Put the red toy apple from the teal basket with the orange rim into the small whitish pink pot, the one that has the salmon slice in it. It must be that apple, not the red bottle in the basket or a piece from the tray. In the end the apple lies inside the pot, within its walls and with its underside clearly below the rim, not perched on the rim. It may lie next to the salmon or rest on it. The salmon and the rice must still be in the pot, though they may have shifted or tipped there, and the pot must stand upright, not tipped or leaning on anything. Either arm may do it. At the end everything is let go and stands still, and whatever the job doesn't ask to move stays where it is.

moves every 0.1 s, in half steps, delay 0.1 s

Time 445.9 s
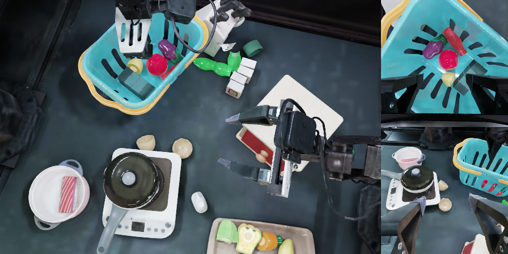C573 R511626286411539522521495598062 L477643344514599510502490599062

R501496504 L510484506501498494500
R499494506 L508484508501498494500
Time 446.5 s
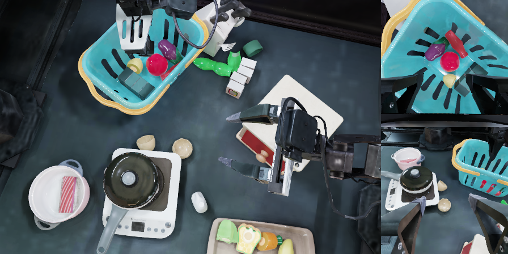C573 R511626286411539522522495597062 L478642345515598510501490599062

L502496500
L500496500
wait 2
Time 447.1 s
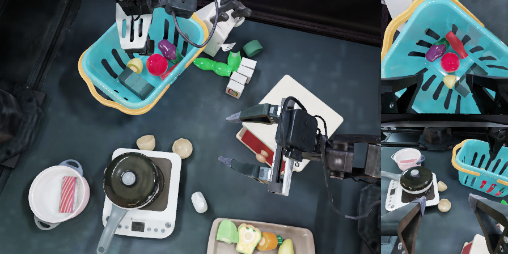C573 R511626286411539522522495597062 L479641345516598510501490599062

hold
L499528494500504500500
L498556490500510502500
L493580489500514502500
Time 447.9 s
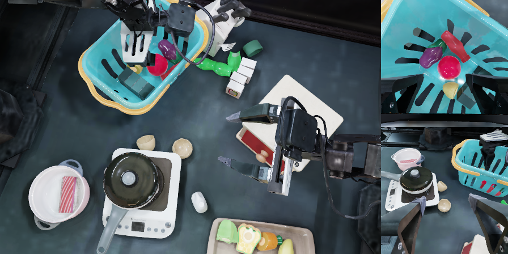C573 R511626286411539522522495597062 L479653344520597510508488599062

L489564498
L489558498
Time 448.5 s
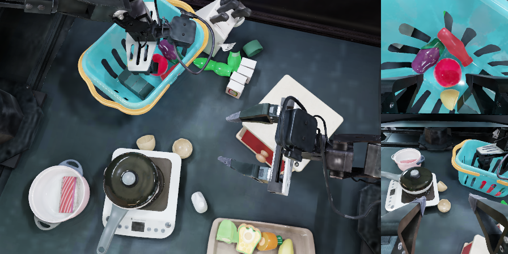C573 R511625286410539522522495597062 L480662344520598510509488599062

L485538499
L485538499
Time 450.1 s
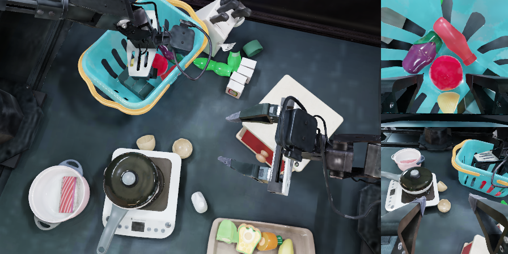C573 R511625286410539522522495597062 L478669345517598509509489599062

L500500498500500500460
L500500502500500498460
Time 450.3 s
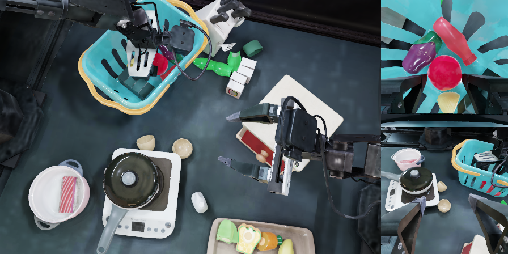C573 R511625286410539522522495597062 L478669345517598509509489599051

L500500502500500498460
L500500500500500500460
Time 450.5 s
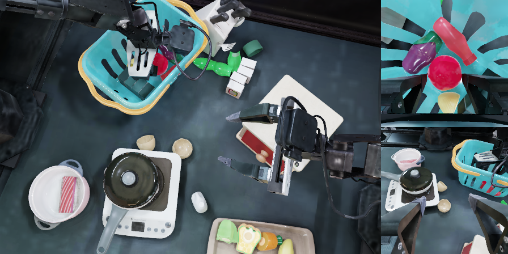C573 R511625286410539522522495597062 L478669345517598509509489599051

L500472500
L498448500
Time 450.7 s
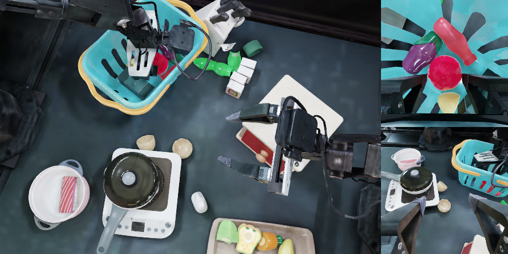C573 R511625286410539522522495597062 L478669345517598509509489599051

L504408499
L511378504502500493490
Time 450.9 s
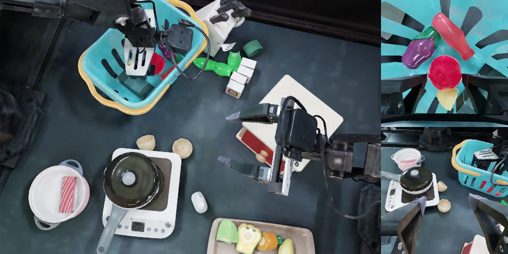C573 R511625286410539522522495597062 L476667344514599508510490599051

L513360501502502493490
L508356500501502496490
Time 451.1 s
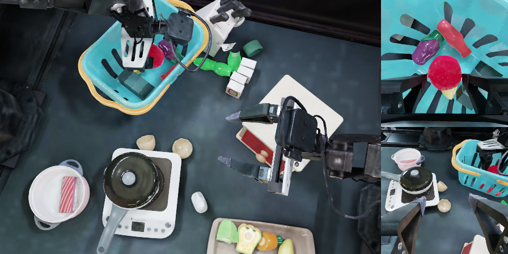C573 R511625286410539522522495597062 L477659344515599508509490599051

L495358479501514498490
L484364461500528500490
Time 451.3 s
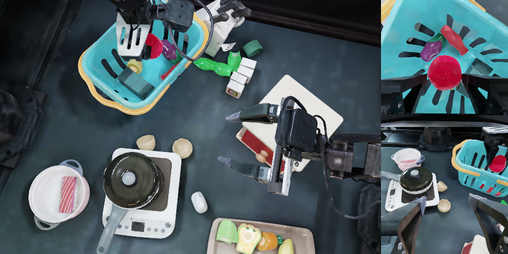C573 R511625286410539522522495597062 L477648345514599508510490599051

L473400441500532500490
L469432429500530500490
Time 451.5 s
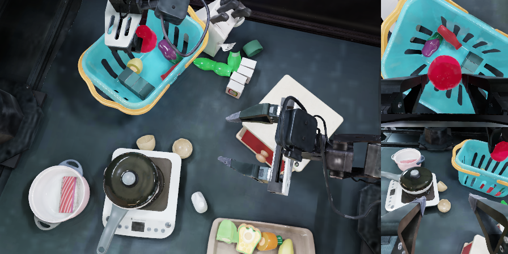C573 R511625286410539522522495597062 L475638343514599507517491598051

L465454424500526500490
L459476422499526504490
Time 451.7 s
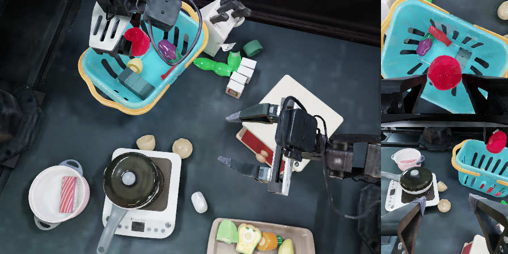C573 R511625286410539522522495597062 L471631336514599506527491596051

L455490422499526504490
L455498422499528504490
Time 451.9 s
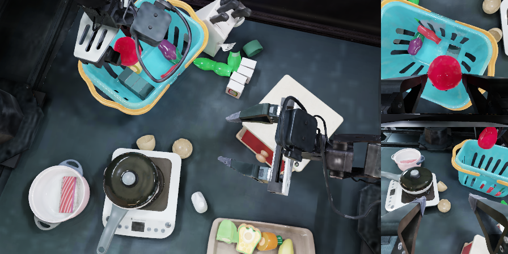C573 R511625286410539522522495597062 L469629331513599505532491594051

L471498447500520502490
L471500447500518502490
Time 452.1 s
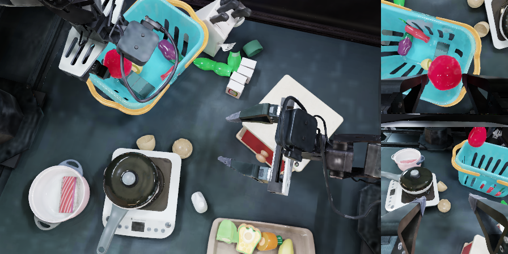C573 R511625286410539522522495597062 L464629323511599503541492591051

L463502441500520502490
L458502426499524504490
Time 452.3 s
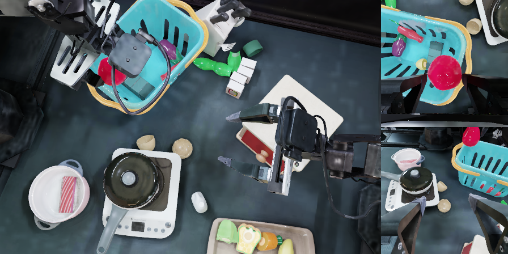C573 R511625286410539522522495597062 L461630319511599503546492589051

L471500447499518502490
L471500447499518502490
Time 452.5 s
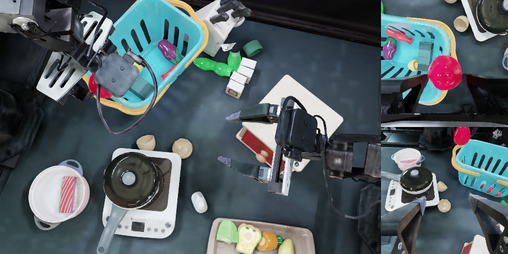C573 R511625286410539522522495597062 L458630313510600502552493585051

L464504443499520504490
L456504426499524506490
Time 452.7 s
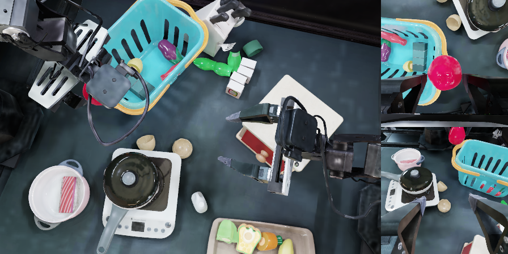C573 R511625286410539522522495597062 L456630311509600502554494584051

L469502446499518504490
L469504448499518504490
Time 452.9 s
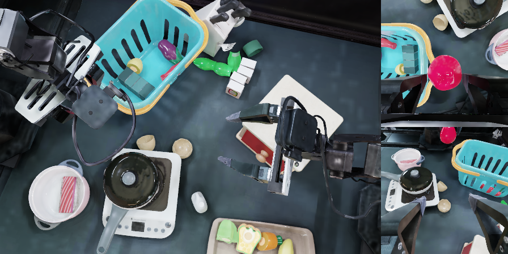C573 R511625286410539522522495597062 L452631304507600501562495579051

L464506443499518504490
L456508426499524504490
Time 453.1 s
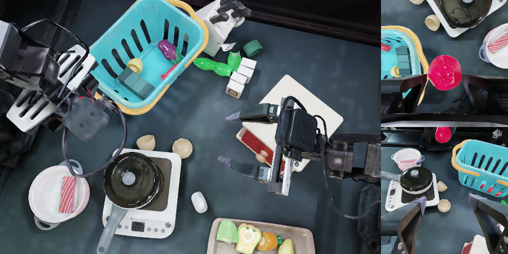C573 R511625286410539522522495597062 L449632300506600501565495576051

L469506446499518502490
L467510448499518504490
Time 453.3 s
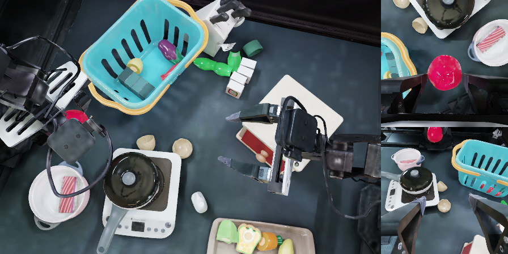C573 R511625286410539522522495597062 L446632294505600500570496571051

L464516445499518506490
L457520430499524506490
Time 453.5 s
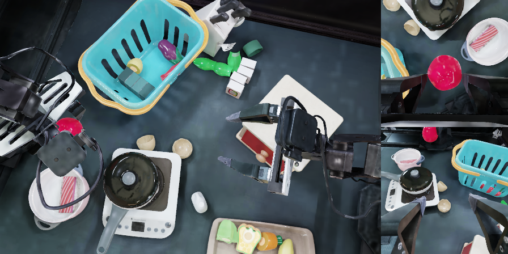C573 R511625286410539522522495597062 L443633291504600500573497568051

L469512448499518504490
L469518450499518504490
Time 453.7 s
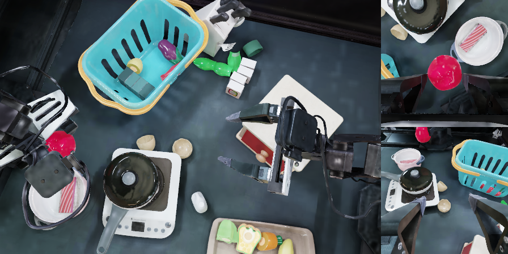C573 R511625286410539522522495597062 L439635285502600500578499563051

L467526446499518504490
L460532438499524504490
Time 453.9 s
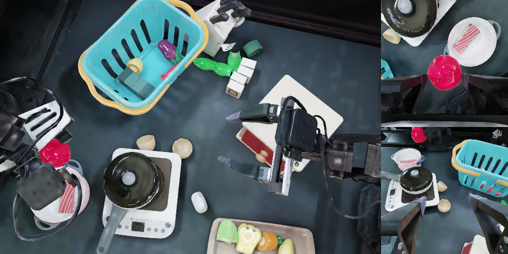C573 R511625286410539522522495597062 L437636282501600499580499559051

L472526451501518504490
L479528462501512504490
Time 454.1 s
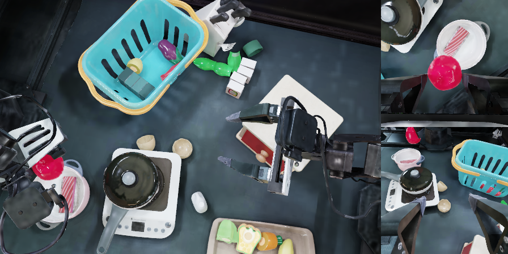C573 R511625286410539522522495597062 L434638278501600499584500555051

L483530471501508504490
L483530473501508504490
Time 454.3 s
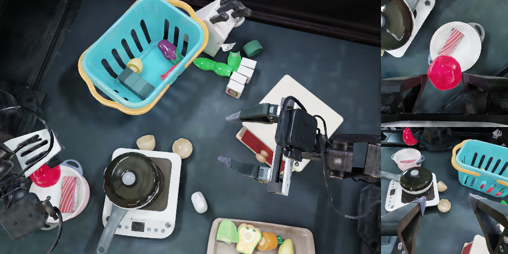C573 R511625286410539522522495597062 L432641274500600499586500551051

L484526475501508504490
L487522479501506504490
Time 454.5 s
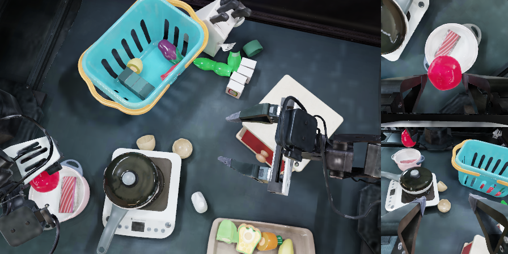C573 R511625286410539522522495597062 L431643272499600499587501549051

L488520482
L490516484500504502490
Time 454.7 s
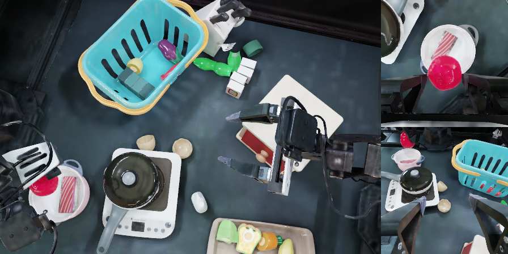C573 R511625286410539522522495597062 L430644271499600499588501548051

L490516484
L490516486500504502490
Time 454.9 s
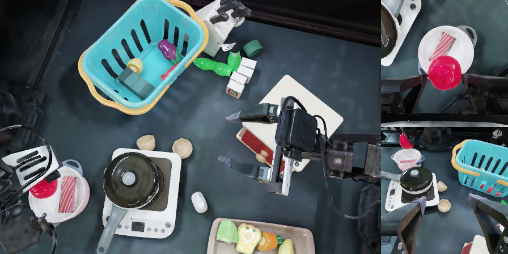C573 R511625286410539522522495597062 L429646270499600499588501547051

L490516486501504504490
L493510489
